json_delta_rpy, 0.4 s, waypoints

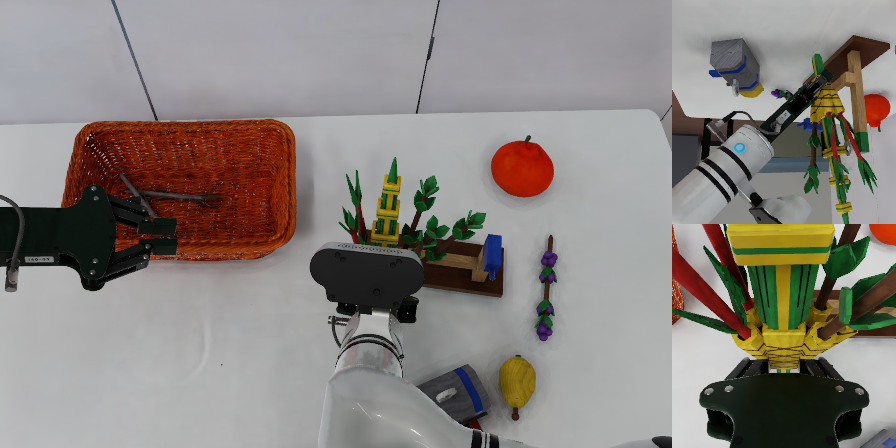R 417 -63 74, 68 -12 -72, -17 -99 1, 24. L 377 140 282, 15 -94 -31, 99 16 1, 13. Camera 110 -6 764, 50 -1 -87, -2 -100 0

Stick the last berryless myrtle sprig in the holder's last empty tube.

{"right": {"position": {"x": 9.1, "y": -0.9, "z": -5.4}, "rotation": {"roll": -0.5, "pitch": -2.1, "yaw": 0.1}, "grip": 0.00}, "left": {"rotation": {"roll": -0.1, "pitch": 0.0, "yaw": 0.0}}}
